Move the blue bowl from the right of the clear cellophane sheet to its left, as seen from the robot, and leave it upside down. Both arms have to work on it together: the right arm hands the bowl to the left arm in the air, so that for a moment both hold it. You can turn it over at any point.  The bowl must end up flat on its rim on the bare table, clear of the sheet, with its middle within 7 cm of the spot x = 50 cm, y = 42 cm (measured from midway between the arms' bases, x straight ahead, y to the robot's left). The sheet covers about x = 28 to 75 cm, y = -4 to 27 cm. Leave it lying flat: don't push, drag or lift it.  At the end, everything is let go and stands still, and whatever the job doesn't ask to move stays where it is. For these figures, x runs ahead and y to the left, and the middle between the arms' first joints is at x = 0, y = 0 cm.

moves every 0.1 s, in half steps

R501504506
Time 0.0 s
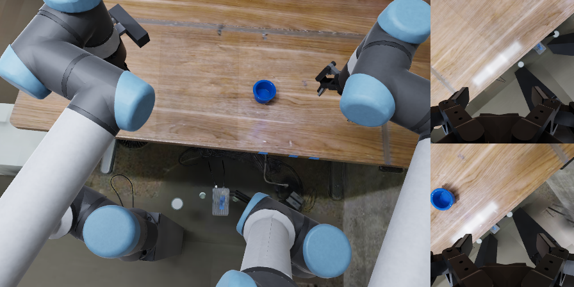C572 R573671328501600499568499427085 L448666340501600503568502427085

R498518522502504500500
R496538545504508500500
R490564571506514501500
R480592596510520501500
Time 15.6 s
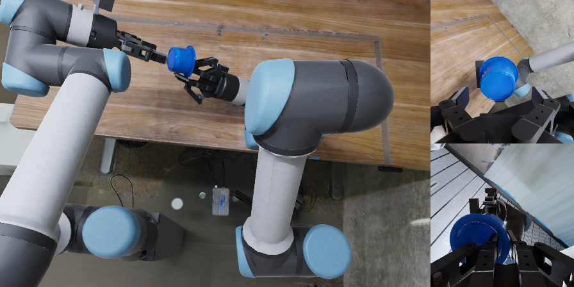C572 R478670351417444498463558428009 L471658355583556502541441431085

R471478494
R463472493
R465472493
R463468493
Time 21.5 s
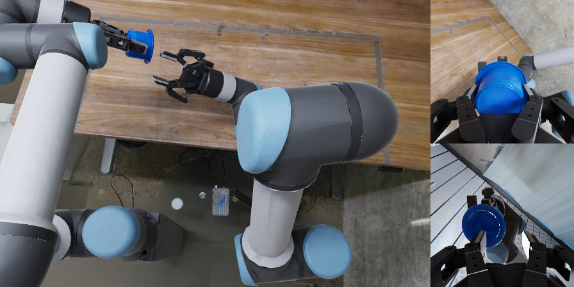C572 R468662350417444498463559428049 L459650356583556502541441430056

L484488505
L492492505
L496496502
L498498502
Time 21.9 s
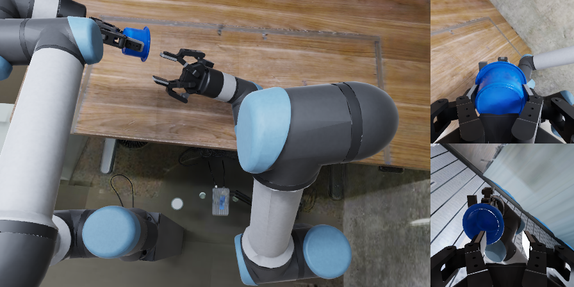C572 R468662350417444498463559428049 L458649357583556502541441430056

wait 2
L497508506500500504490
L489534515499500510490
L477574530498502522490
L460622546495504539490
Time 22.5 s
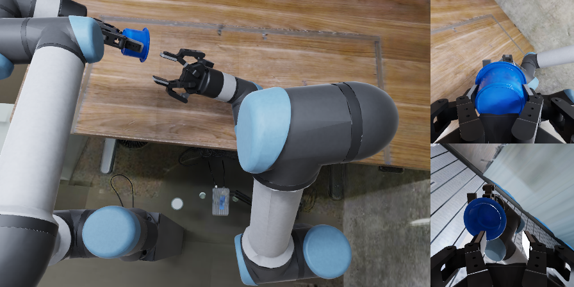C572 R468662350417444498463559428049 L457651358582558502543442431056

L441670559495506553490
L420712571494508567490
L398742577493510577490
L417694561495508563490
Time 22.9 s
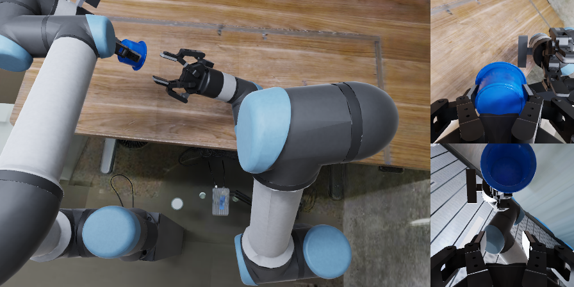C572 R468662350417444498463559428049 L448676366563577498555454430056

L403702561496510567490
L389706562496510573490
L371720565495512581490
L396674551496510565490
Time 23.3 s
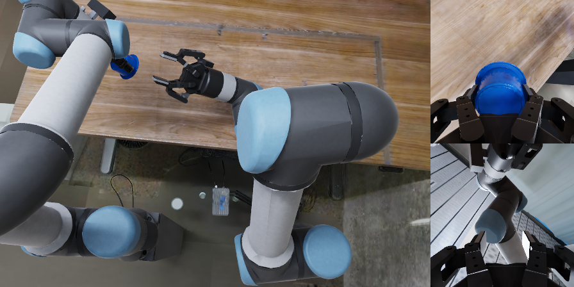C572 R468662350417444498463559428049 L435701374538592495563470429056

L388670550496512567490
L388658546498512566490
L383652544498512568490
L387638540498512564490
